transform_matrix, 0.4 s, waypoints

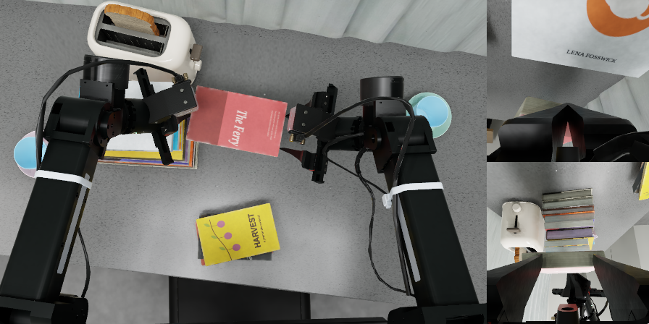R 435 -108 252, 13 74 -66, -98 20 3, 61. L 468 86 250, 18 -60 -78, 96 29 0, 0. Camera 310 -9 961, 10 -2 -99, -1 -100 2
right matrix: -0.150 -0.980 0.131 0.435 -0.642 0.197 0.741 -0.108 -0.752 0.027 -0.659 0.252; gripper: 0.061
left matrix: -0.230 0.957 0.176 0.468 0.750 0.290 -0.595 0.086 -0.621 -0.004 -0.784 0.250; gripper: 0.000

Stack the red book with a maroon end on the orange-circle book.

right matrix: -0.073 -0.997 0.017 0.445 -0.511 0.053 0.858 0.032 -0.856 0.054 -0.514 0.278; gripper: 0.060
left matrix: -0.238 0.952 0.192 0.461 0.598 0.300 -0.743 0.166 -0.765 -0.062 -0.641 0.278
